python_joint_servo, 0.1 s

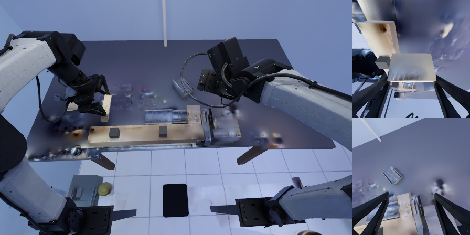R joints 30 93 76 -39 21 42, 389 -154 177, 63 -4 -77, -26 -95 -17, 91. L joints -3 112 97 -76 17 -94, 363 244 125, -3 -30 -96, 100 2 -4, 86. Camera 26 12 612, 48 -4 -87, -5 -100 2
right.servo_j([0.521, 1.615, 1.323, -0.676, 0.359, 0.738])
right.gripper.move(0.091)
left.servo_j([-0.047, 1.949, 1.689, -1.327, 0.298, -1.645])
left.gripper.move(0.086)

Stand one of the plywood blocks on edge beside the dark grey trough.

right.gripper.move(0.092)
left.servo_j([-0.079, 1.963, 1.658, -1.230, 0.515, -1.662])
left.gripper.move(0.046)
